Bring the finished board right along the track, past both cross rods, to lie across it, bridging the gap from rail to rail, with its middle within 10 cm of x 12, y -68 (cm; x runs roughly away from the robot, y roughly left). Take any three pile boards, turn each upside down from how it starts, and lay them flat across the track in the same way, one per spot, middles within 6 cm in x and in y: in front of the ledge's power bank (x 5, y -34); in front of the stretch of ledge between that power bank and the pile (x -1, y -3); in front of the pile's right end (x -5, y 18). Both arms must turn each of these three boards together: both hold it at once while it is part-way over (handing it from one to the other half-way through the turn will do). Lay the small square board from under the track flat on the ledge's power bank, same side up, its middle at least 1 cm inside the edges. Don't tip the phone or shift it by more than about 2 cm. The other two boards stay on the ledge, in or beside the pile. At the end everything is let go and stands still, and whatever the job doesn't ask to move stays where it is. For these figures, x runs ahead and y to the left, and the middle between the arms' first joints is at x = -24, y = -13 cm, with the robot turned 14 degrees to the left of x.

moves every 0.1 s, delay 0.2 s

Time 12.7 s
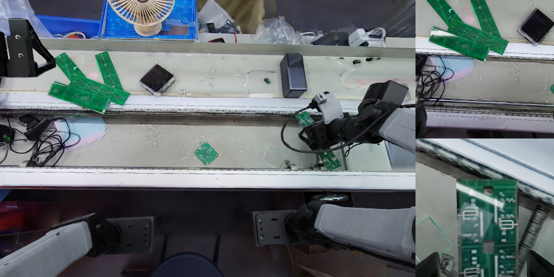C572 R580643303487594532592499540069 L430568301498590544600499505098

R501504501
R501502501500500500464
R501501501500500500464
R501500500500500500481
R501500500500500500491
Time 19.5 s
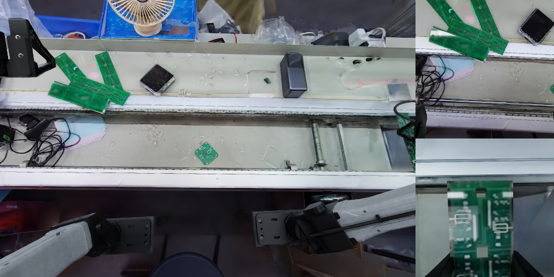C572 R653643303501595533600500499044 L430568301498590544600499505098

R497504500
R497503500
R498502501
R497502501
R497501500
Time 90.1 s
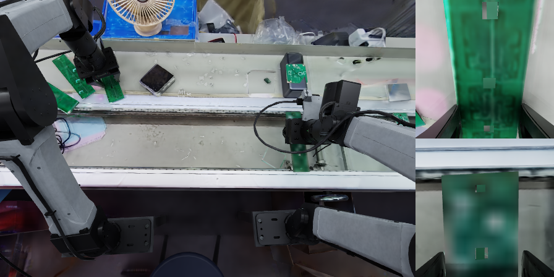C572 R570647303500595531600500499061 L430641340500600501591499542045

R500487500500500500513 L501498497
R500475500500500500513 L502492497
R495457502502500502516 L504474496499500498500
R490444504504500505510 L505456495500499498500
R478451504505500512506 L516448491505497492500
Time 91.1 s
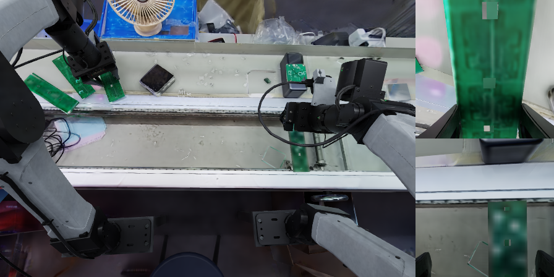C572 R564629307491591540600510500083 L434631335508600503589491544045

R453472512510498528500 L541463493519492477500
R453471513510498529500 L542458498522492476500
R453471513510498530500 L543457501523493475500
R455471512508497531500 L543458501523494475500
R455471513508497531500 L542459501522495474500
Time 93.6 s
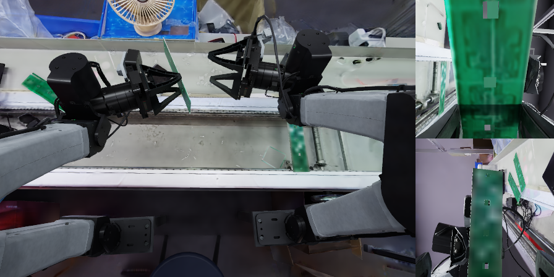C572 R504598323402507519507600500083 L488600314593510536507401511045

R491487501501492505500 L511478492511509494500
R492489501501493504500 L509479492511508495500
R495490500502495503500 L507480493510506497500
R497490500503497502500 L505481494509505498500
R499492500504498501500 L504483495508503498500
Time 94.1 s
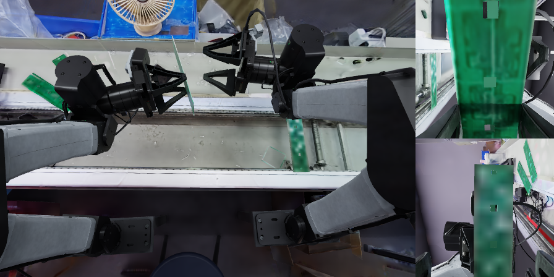C572 R501596324401502512502600496083 L491598312596503529501400507045

R499494501504498501500 L503484496507503499500
R499494501504498501500 L503486496507502499500
R499494501504498501500 L503487496507502499500
R499495501503499500500 L502487497506502499500
R499498500 L501489498505501499500
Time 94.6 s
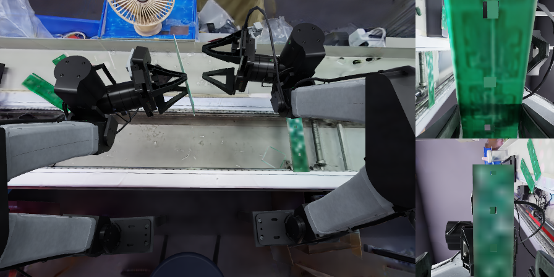C572 R500594323401501510501600497083 L492596312596502527500400505045

L501492499504501500500
L500494499
L500496500
L500498501
hold
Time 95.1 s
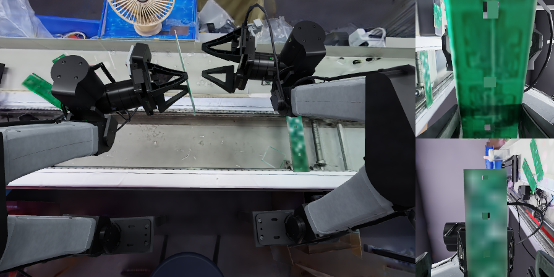C572 R500593324400501509501600499083 L492594311597500525500400500045

hold
hold
hold
R500498500
R500498500
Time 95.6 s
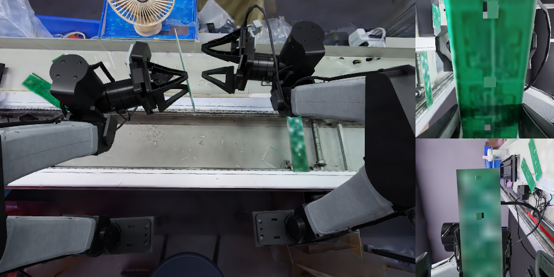C572 R500594324400501509501600499083 L492593311597500525500400499045

R500498500
R500498500
R500498500
R500498500
R500498500
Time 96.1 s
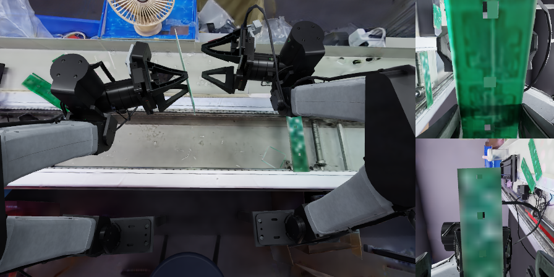C572 R500594324400501509501600499083 L492594311597500525500400500045

R500498500
R500498500
R490498501501500501500
R481498501
R482498502
R483501505501502501500
R486504508500504501500
R485505508499503501500
R488507508498503500500
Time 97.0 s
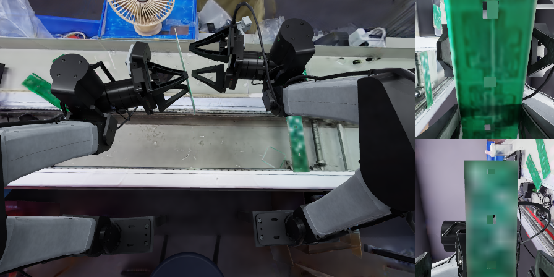C572 R493591322400500507500600502083 L492594311597500525500400500045

R491509509497503500500
R493510508497503500500
R492512508496503500500
R491512507496503500500
R491511507496503500500
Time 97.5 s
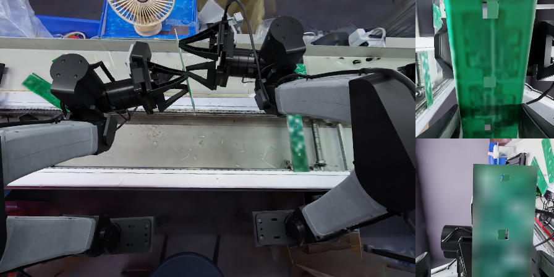C572 R489590323400499507499600504083 L492594311597500525500400500045

R492510507497502500500
R496510508497502500500
R498510508497502499500
R500511506497502499500
R500511506497502499500
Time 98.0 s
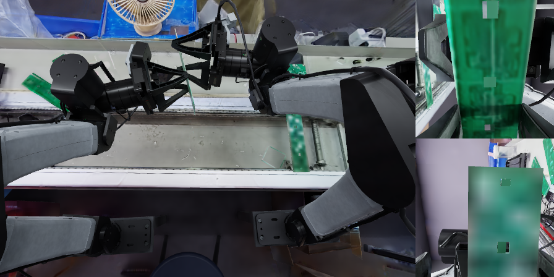C572 R486590323400499507499600504083 L492594311597500525500400500045

R500511505496502499460
R500511505496502499460
R500510504497502500469
R500504502499501500488 L500506499497500500500
R500504502500501500489 L500505499497500500500
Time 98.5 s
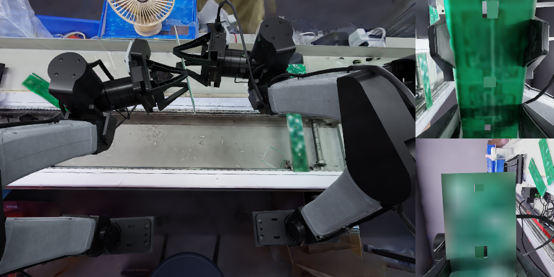C572 R486592324400500508500600502046 L493592311597499525500400497045

R501503502500501500489 L500505499
R501503502 L500504499
R500502501 L500504499
L500503499
L500502499
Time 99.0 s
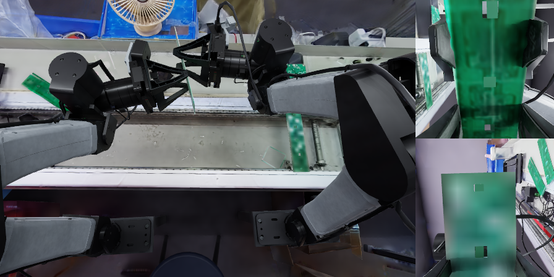C572 R486593324400500508500600500045 L492593311597500525500400498045

L500502499
L500502499
hold
hold
hold
hold
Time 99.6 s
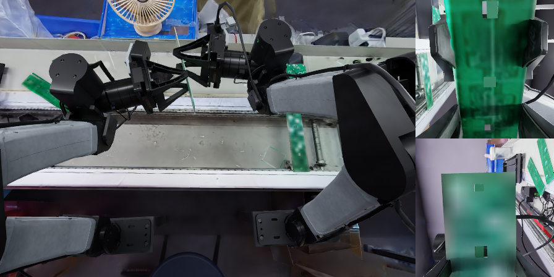C572 R485593324400500508500600500045 L492593311597500526500400498045

hold
hold
hold
hold
R501499501
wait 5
L500500500499500500517
L500500500499500500517
L500500500500500500511
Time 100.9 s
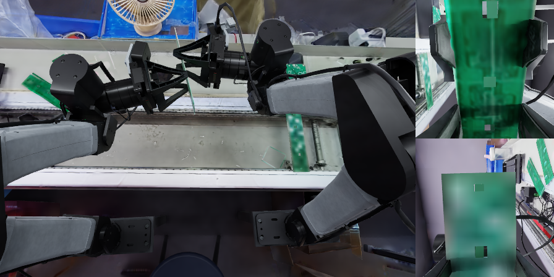C572 R485593325400500509500600501045 L492593311597500526500400499048

R499500495498496500490
R499501494497496500490 L500499502
R499501494497496500490 L500499502
R509504492494499497490 L490502506500492503500
R519508490491502495490 L479506511497486507500
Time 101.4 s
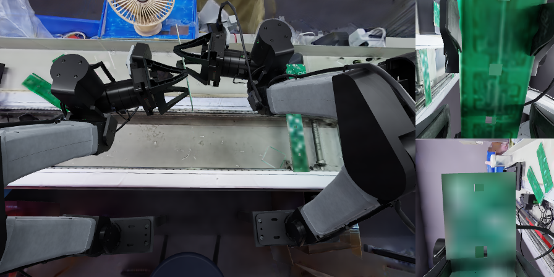C572 R486593326401500512500600503045 L493594311597500525500400502062

R518513489487507490490 L470508513494481510500
R512512489486510488490 L465509517493478513500
R504515489486510484490 L464515517490479515500
R501523489484511480490 L463519518488480517500
R500531489484510477490 L461518519488481519500
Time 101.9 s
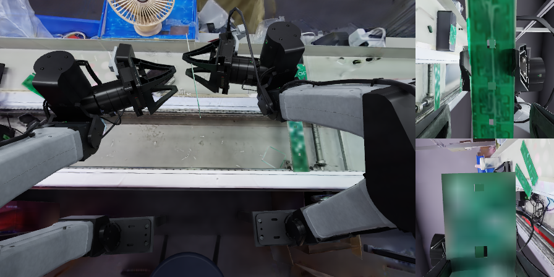C572 R490595323402507516506600493045 L486594313592508538506400506062

R500532489484510474490 L460517517488483520500
R501529490487508473490 L459518515487485521500
R502525489490507472490 L458518513486486522500
R504524488492505471490 L457519512485489522500
R506525487493503470490 L456521512484490522500
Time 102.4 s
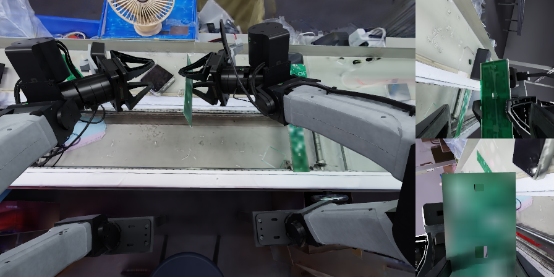C572 R489604319410538523531591473045 L470600321575535556524406525062

R507524486494501470490 L455524511482492522500
R507524485496500470490 L455523508482493522500
R508526484497499469490 L456521507482495521500
R508529484497498469490 L455520506483497521500
R510530486498497468490 L455519506482498520500
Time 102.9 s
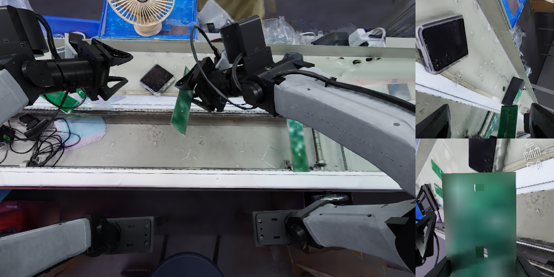C572 R488611315428565522558575468045 L455606328557561555542421545062

R511530486499496468490 L455519505482499520500
R511528486501495469490 L455518504482500519500
R511526486503494469490 L456517503482501519500
R511524487505493470490 L455517503482501518500
R512523488506493470490 L455517502482502518500
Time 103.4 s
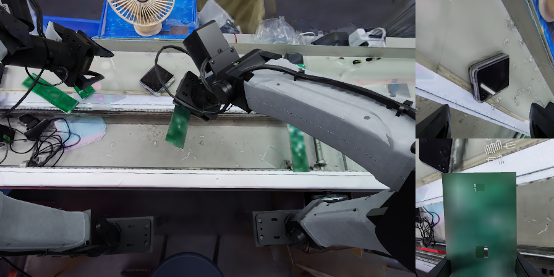C572 R487620310452586519582551474045 L438612334539581543556442559062

R512522489507492471490 L455517501482502517500
R512521490508492471490 L455516500481502517500
R512522491510491472490 L455515500481503517500
R512523492511491472490 L455515499481503516500
R513516496508494479490 L468511493484503512500
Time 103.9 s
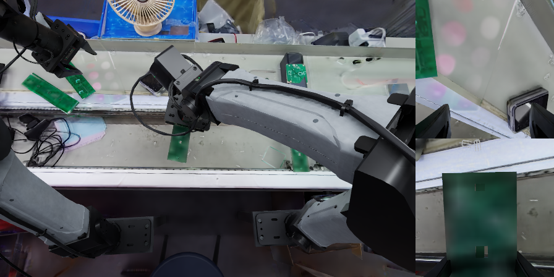C572 R487629304478595522596525488045 L422618341522594527566466566062

R513520498506496483490 L471511490484503510500
R513521500505498486490 L474509490485503509500
R512525499504498488490 L472508495486502509500
R511523497503498490490 L477508491488501507500
R510514497502499492490 L483510487489501505500
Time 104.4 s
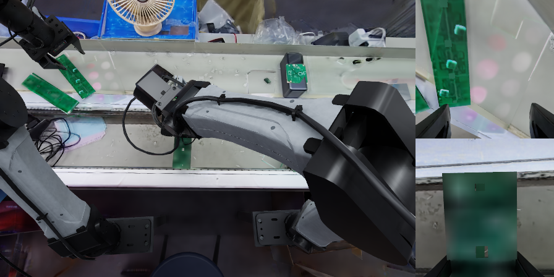C572 R488637303493595530600508497045 L411621345509599515572483567062

R508506499502499494490 L488511487490501504500
R507503499501500495490 L489511491492501504500
R508504498500500494490 L489511493493501503500
R509504497500500494490 L489511493493501503500
R509504497500500494490 L489509494494501503500
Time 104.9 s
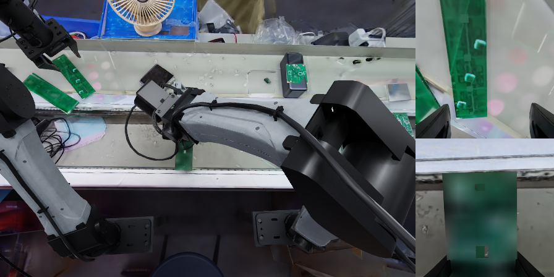C572 R488640303496595532600505498045 L407625345504600507574492567062

R508503497500500495490 L489509494494500503500
R507503497499500496490 L490508493495500502500
R505502497499500497490 L491506493495500502500
R504502498 L493504492495500502500
R502501499 L493503493496500502500
